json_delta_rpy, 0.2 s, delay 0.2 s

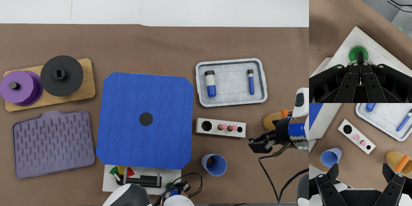R 449 -319 272, 0 0 -100, 56 -83 0, 87. L 253 -61 118, 0 -1 -100, -56 83 -1, 0. Camera 444 9 851, 16 -2 -99, 0 -100 2

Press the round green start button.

{"right": {"grip": 0.99}, "left": {"position": {"x": -4.1, "y": 11.4, "z": 36.8}, "grip": 0.48}}
